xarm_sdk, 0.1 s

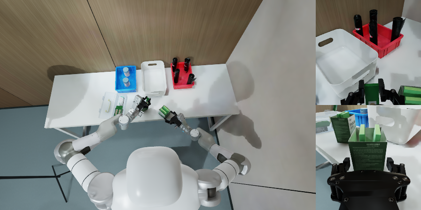R 490 -113 54, 71 66 -26, 68 -73 0, 71. L 563 40 226, 76 -57 -32, -60 -80 0, 24. Camera 64 -21 1286, 39 -1 -92, -5 -100 -1
right.set_servo_cartesian([489.6, -112.7, 53.5, -180.0, -75.2, 42.8])
right.set_gripper_position(847)
left.set_servo_cartesian([563.4, 40.4, 226.2, 179.4, -71.3, -36.5])
left.set_gripper_position(283)

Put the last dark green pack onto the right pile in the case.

right.set_servo_cartesian([481.5, -118.0, 52.3, -179.5, -75.2, 42.4])
right.set_gripper_position(850)
left.set_servo_cartesian([568.4, 72.0, 220.9, 180.0, -67.6, -34.1])
left.set_gripper_position(244)
